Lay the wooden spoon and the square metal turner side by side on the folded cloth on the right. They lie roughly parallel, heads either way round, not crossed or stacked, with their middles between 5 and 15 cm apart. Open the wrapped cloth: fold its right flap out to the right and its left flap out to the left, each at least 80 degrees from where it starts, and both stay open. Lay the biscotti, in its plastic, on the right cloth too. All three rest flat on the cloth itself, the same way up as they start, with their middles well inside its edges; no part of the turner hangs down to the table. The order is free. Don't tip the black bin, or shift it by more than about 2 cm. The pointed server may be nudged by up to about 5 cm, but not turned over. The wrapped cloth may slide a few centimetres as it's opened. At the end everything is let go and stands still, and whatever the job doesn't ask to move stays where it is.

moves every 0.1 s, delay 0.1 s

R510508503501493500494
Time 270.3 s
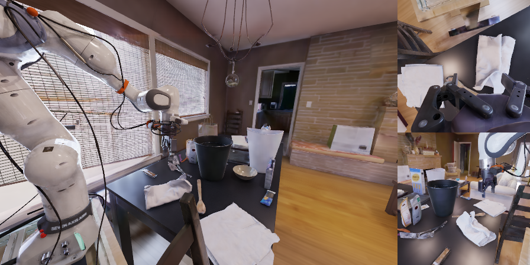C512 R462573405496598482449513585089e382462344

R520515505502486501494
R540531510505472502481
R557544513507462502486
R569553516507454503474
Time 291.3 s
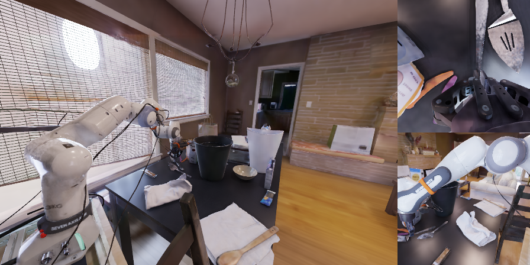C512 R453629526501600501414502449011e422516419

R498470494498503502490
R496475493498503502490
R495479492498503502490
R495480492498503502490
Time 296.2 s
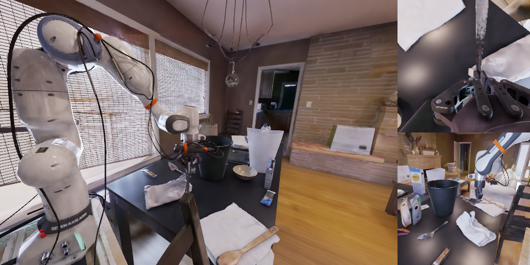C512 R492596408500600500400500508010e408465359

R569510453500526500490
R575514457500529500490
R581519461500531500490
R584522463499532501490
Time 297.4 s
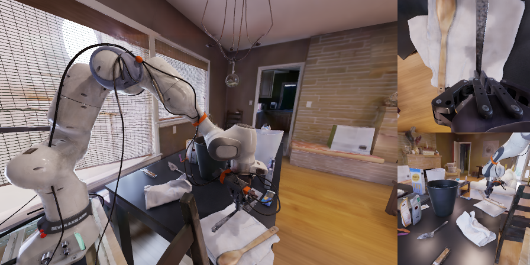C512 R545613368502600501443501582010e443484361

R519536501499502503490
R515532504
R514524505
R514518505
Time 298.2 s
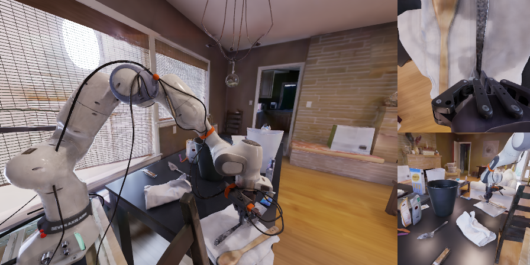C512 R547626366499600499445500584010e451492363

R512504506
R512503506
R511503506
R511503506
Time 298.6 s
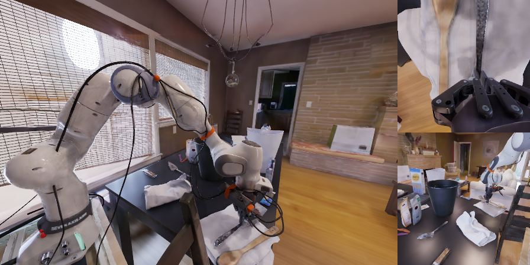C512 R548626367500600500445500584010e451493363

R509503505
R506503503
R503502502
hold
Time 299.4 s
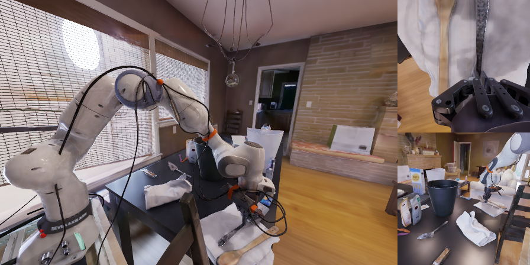C512 R551628368500600500444500583010e453495363

R497498499
R497498499
R498498499
R498497500
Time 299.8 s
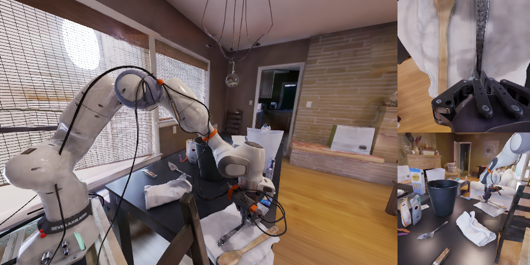C512 R551628368500600500445500583010e453495363

R498497500500500500518
R498497500500500500518
R499498500500500500518
R498499500500500500510
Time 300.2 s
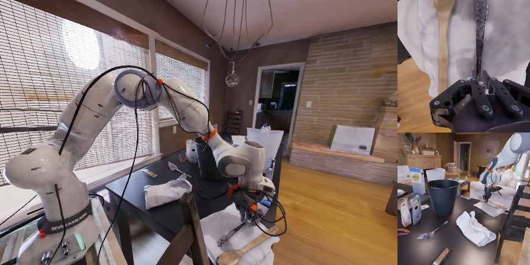C512 R551627368500600500445500583027e453495363

R498500499
R498501499
R498501499
R498501499
R498501499
R498501499
hold
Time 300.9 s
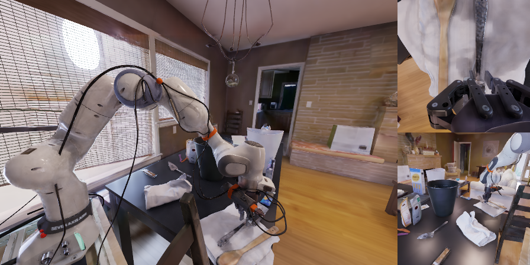C512 R550627368499600500445499583029e453494363

hold
R500487500
R501474500
R500451500
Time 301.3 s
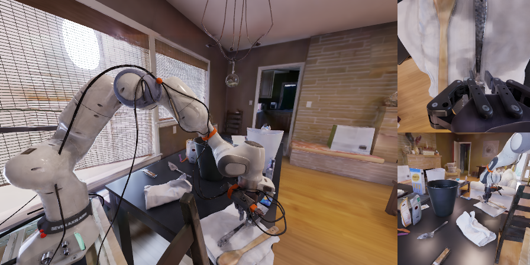C512 R550625368500600500445499583029e451493363

R499433499
R489426504
R479426508498502500500
R460448520497507500500
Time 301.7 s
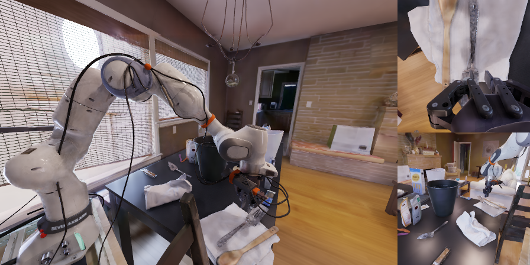C512 R550605370500600502445498584029e444485361

R445469530497512500500
R431488540497514501500
R425497544497515500500
R425499545497516498500
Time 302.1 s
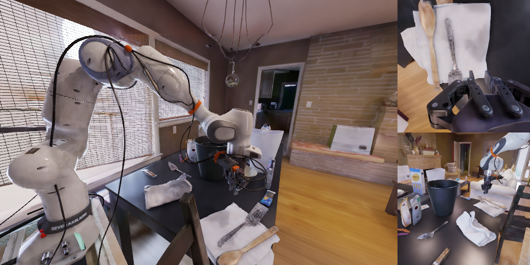C512 R533597383497600502456497590029e431475362

R426498544498517497500
R426496544499517497500
R427495545499517496500
R428494546499517496500
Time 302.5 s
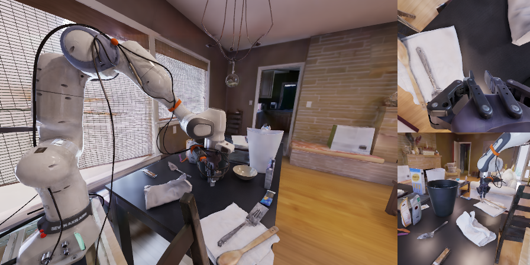C512 R510598398496600500473499596029e418468362

R429494547499517496500
R431495549500517496500
R433495549500517496500
R434496550500517496500
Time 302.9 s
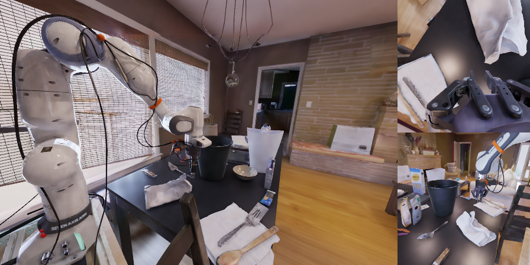C512 R487597414496600499490500600029e407465360

R436497551500518496500
R437497553501519496510
R438498554501520496510
R439499556501521496515
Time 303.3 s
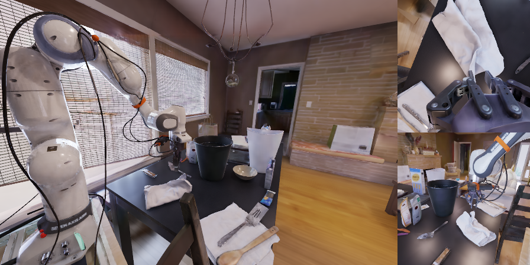C512 R465596430497600499509502600039e400463360

R439500558501521497506
R440501560501521497512
R440501561502521498507
R441502564502522498513
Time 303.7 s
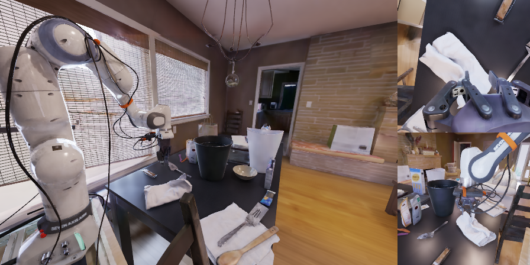C512 R444596445499600498530502595050e396463362

R442503568502522499508
R443506571501522499513
R443508573501521500507
R450515566500520500511
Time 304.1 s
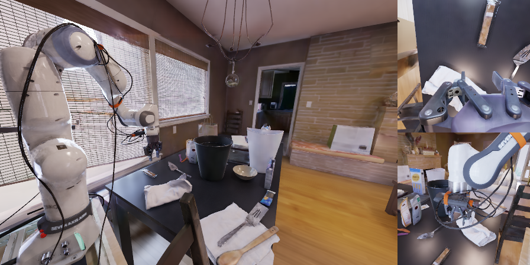C512 R424596462501600500551500586066e395464367

R457521559500519501505
R469534549500514501505
R478545542500508501500
R488553533501504501500
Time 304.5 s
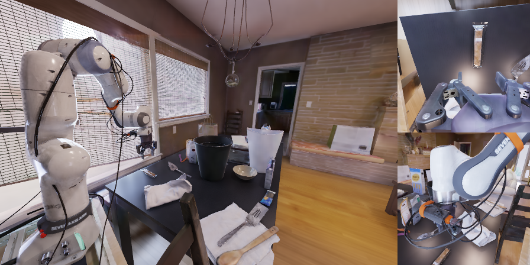C512 R412602473501600499563500578071e398467377

R495558526
R500553521
R502547519
R502535519
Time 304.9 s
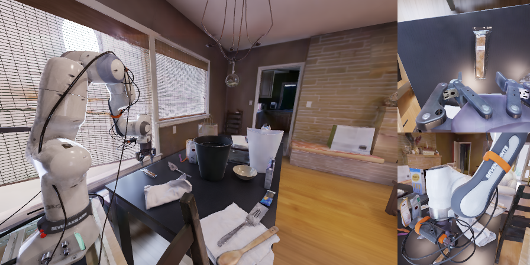C512 R410616474499600498564502577071e403472387

R502526519
R502517518
R502511518
R502507517
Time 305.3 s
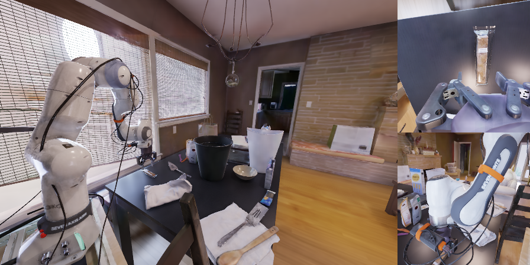C512 R410621475499600498564502577071e405475391

R502506516
R502506515
R502506514
R502507512
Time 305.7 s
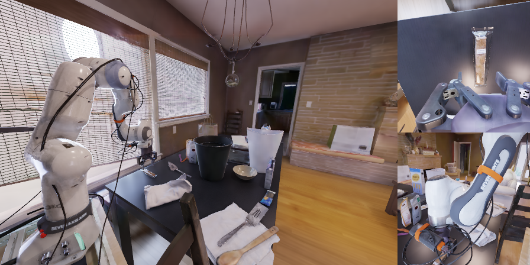C512 R410621477500600499564501577071e405476392

R501506509
R501504505
R500501502
hold
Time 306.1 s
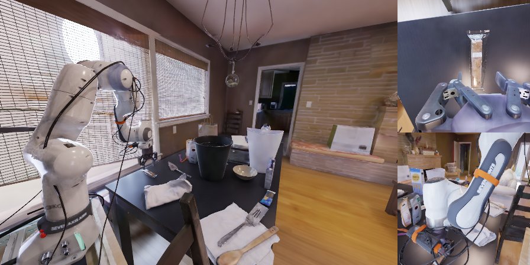C512 R411623479500600500564500577071e406477394

R500498499
R500498499
R500498498
R500498498
R500498498
R500498498
R500498498
R500498498
R496504503500497500500
R492511507500495500500
R492519507500495500500
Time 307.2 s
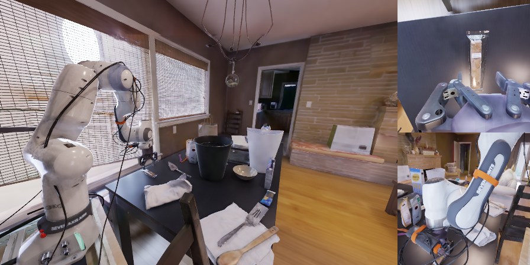C512 R410623480500600500563500578071e406478395

R494526506500496501500
R497528506
R500527506
R501523506
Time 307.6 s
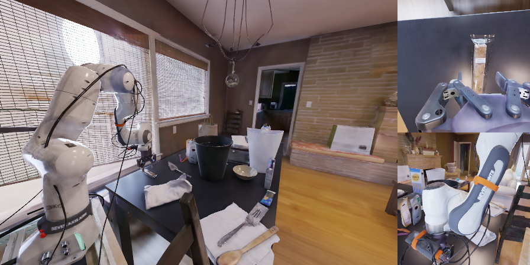C512 R408629480500600500560500580071e406480397

R501519506
R500514506
R500510506
R500508506500500500460
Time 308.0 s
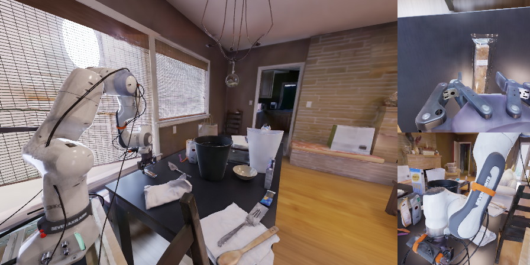C512 R409632480500600500560500580071e407482400

R500506506500500500460
R500506504500500500460
R500505503499501500460
R500503501499501500460
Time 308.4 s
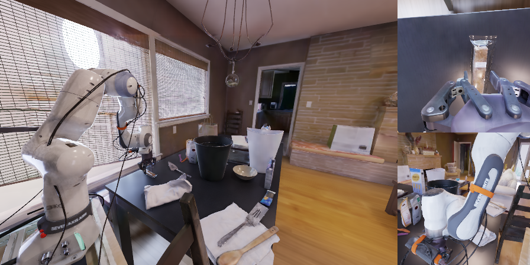C512 R409633481500600500560500580040e407483401

R500501501500500500460
R500499499500500500469
R500499498500500500472
R500499498500500500472
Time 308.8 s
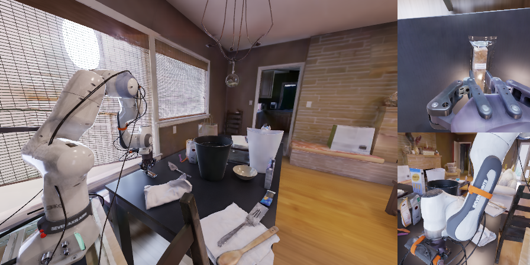C512 R409634482500600500561500579028e407484402

R500499498500500500472
hold
hold
hold
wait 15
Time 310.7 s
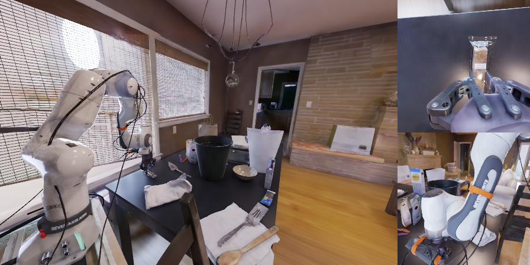C512 R409634481500600500561500579028e407483401

hold
R500486502
R500473502
R500449501
R499430498
R500420492
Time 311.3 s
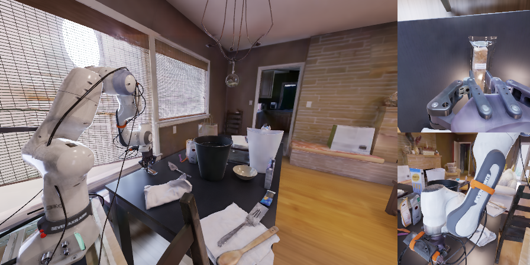C512 R410624483501600502561498579028e405479396

R502418487497499501490
R512431476497495502490
R521446467497491502490
R538467453497486502490
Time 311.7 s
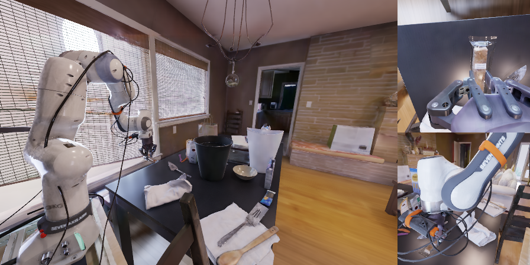C512 R414602480502600502559497581028e401470382

R550483443497483503490
R557493436498481503490
R561497434498480503490
R562497435499479502490
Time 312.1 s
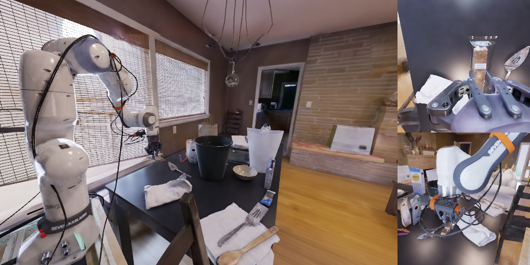C512 R432599463502600499545500589028e399465371

R561497439500479502490
R560496442501479502490
R560497443502479502490
R561497445502478502490
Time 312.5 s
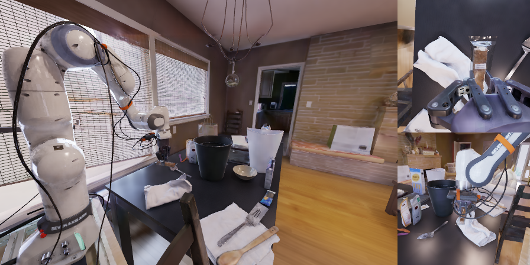C512 R453598443502600498526502597028e399464363

R562497445502478502490
R563497446502478502490
R564498447502479502490
R565498448502479502490
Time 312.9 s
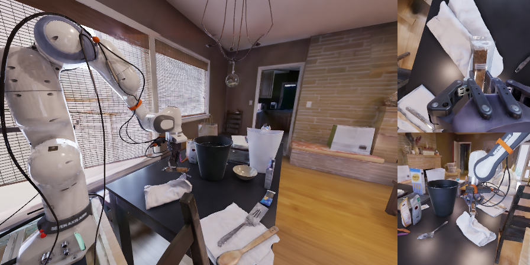C512 R473598423501600498505502600028e401463359

R567499449502479502490
R570499451502478502490
R573501452501478502490
R575503452500479502490
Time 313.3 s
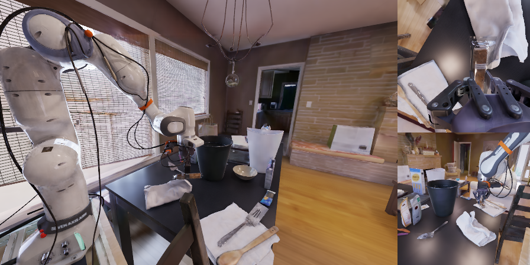C512 R491596403502600500485501599028e405464356

R577505452500479503490
R576506452500479503490
R575506452500479504490
R567511460499480504490
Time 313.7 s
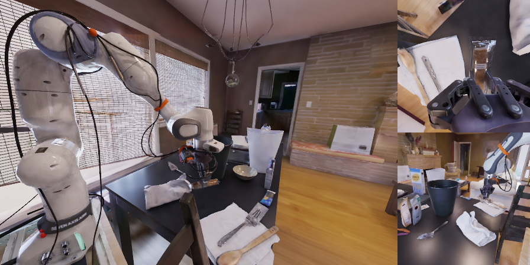C512 R512596385503600500466501594028e414466357

R559516468500481504490
R546526480500486504490
R536533488500490504490
R526543495500493504490
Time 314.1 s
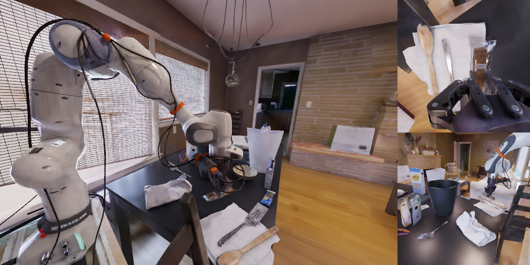C512 R524601374502600499453502588028e424470359

R521550500501495503490
R518554504502497502490
R516555506502498501490
R515549507
